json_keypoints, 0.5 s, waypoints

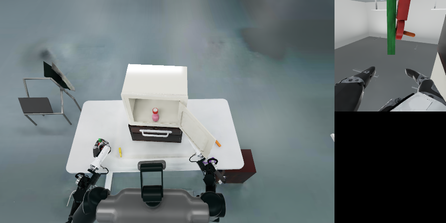R 486 -247 175, 93 -35 15, 35 94 0, 47, tips 10 105 204, 8 177 212, -5 121 139, -23 127 137, -41 133 146. L 375 360 209, 88 47 -1, 47 -88 0, 15, tips 4 115 198, 6 160 203, 14 120 137, 31 123 129, 49 129 136. Camera -140 -47 1267, 57 0 -82, 2 -100 1
{"right": {"points": [375.0, -205.1, 157.0, 474.5, -278.0, 174.6, 498.0, -215.2, 174.6], "thumb": [9.9, 104.7, 203.7], "index": [7.9, 177.3, 211.8], "middle": [-5.0, 120.9, 138.8], "ring": [-22.8, 127.0, 136.7], "little": [-41.0, 133.0, 145.7]}, "left": {"points": [268.6, 303.5, 209.7, 382.7, 344.4, 209.0, 366.5, 374.9, 209.1], "thumb": [4.4, 115.1, 198.4], "index": [6.2, 159.8, 202.6], "middle": [14.4, 119.6, 136.7], "ring": [30.7, 123.1, 129.3], "little": [49.3, 128.9, 136.0]}}

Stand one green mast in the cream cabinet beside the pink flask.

{"right": {"points": [375.0, -205.2, 157.4, 473.7, -280.3, 174.9, 498.8, -213.1, 174.9], "thumb": [9.9, 105.1, 203.7], "index": [7.9, 176.8, 211.8], "middle": [-5.0, 120.9, 138.9]}, "left": {"points": [268.9, 303.2, 235.4, 379.9, 350.0, 236.0, 370.6, 367.7, 236.2], "thumb": [4.4, 115.4, 198.3], "index": [6.2, 159.0, 202.4]}}
